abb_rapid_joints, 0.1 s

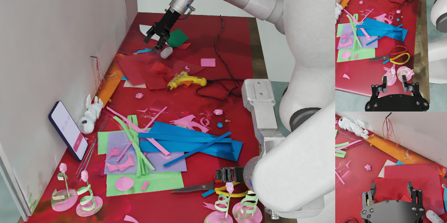R joints 3 26 5 -110 -20 63 60, 463 -265 142, 56 28 -78, 50 -87 4, 71. L joints -14 114 65 -109 -49 -32 -46, 199 339 179, 14 -69 -71, -98 -19 0, 34. Camera 273 820 661, 10 -80 -59, -99 -13 0
T_ROB_R: MoveAbsJ [2.8,26.0,4.8,-109.8,-20.5,62.6,59.6], vmax, fine, tool0;
T_ROB_R: g_MoveTo 70.6;
T_ROB_L: MoveAbsJ [-14.3,114.3,65.0,-109.3,-48.7,-31.7,-46.1], vmax, fine, tool0;
T_ROB_L: g_MoveTo 34.3;

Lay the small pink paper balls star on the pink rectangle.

T_ROB_R: MoveAbsJ [16.9,33.7,-14.2,-101.6,-24.3,67.1,66.3], vmax, fine, tool0;
T_ROB_R: g_MoveTo 32.5;
T_ROB_L: g_MoveTo 36.0;
